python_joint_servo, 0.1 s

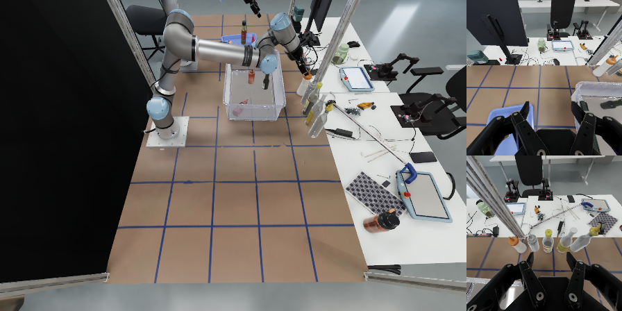R joints 93 -63 73 -139 -92 2, 822 -209 336, 64 0 -77, 1 -100 0, 75. L joints -67 -87 -111 -35 76 18, 617 422 334, 64 1 -76, 1 -100 0, 88. Camera 436 -1116 995, -1 49 -87, 100 0 -1
right.servo_j([1.617, -1.103, 1.275, -2.430, -1.597, 0.028])
right.gripper.move(0.075)
left.servo_j([-1.162, -1.512, -1.943, -0.612, 1.321, 0.311])
left.gripper.move(0.088)

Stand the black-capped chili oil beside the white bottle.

right.servo_j([1.613, -1.100, 1.280, -2.438, -1.595, 0.024])
